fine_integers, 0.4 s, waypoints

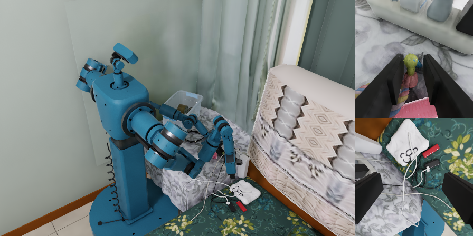R 385 -418 169, 25 -1 -97, -66 -73 -16, 72. L 558 -172 23, 33 -62 -71, -89 -46 0, 23. Camera -543 -1209 1314, 48 67 -56, 81 -59 0
38512,-41827,16878,-28275,11083,-3623,7200,55845,-17174,2325,22149,-13430,9169,2258

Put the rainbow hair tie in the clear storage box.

38532,-41809,16863,-28259,11078,-3637,7200,55930,-17318,2588,22207,-13378,9125,0
